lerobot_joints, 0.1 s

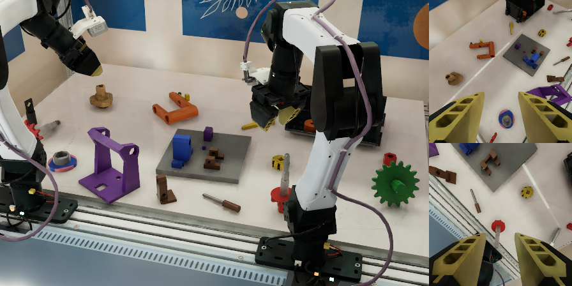R joints 28 72 71 -80 -4 -23, 187 -190 191, 11 14 -98, 79 -62 0, 44. L joints 9 68 67 -63 34 50, 268 252 231, 45 -50 -74, -74 -67 0, 50. Camera -816 -344 756, 82 23 -52, 27 -96 0
{"right_j1.pos": 27.8, "right_j2.pos": 71.6, "right_j3.pos": 71.4, "right_j4.pos": -80.3, "right_j5.pos": -3.9, "right_j6.pos": -23.1, "right_grip.pos": 47, "left_j1.pos": 9.1, "left_j2.pos": 68.3, "left_j3.pos": 66.9, "left_j4.pos": -62.8, "left_j5.pos": 34.3, "left_j6.pos": 49.5, "left_grip.pos": 54}

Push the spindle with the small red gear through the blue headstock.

{"right_j1.pos": 24.5, "right_j2.pos": 62.9, "right_j3.pos": 65.5, "right_j4.pos": -81.0, "right_j5.pos": -4.6, "right_j6.pos": -22.7, "right_grip.pos": 46, "left_j1.pos": 9.1, "left_j2.pos": 68.3, "left_j3.pos": 66.9, "left_j4.pos": -62.8, "left_j5.pos": 34.3, "left_j6.pos": 49.5, "left_grip.pos": 54}
